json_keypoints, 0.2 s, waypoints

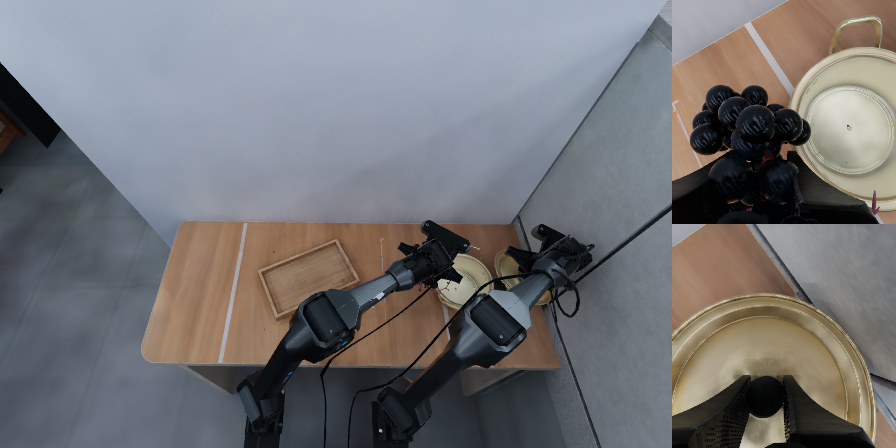R 333 -501 121, 30 -12 -95, -55 -83 -7, 23. L 341 -241 131, 41 -17 -89, -50 -86 -6, 34. Camera -101 -31 955, 56 4 -83, 5 -100 -1
{"right": {"points": [296.5, -486.4, 234.4, 344.8, -482.6, 122.6, 321.2, -518.7, 119.5]}, "left": {"points": [291.5, -219.9, 238.2, 327.3, -264.2, 129.1, 354.5, -217.6, 132.5]}}

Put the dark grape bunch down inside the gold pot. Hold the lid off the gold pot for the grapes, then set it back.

{"right": {"points": [287.2, -503.9, 242.1, 336.5, -513.2, 131.6, 315.8, -542.7, 130.8]}, "left": {"points": [290.3, -254.9, 236.5, 328.0, -299.0, 128.7, 354.9, -258.7, 132.6]}}
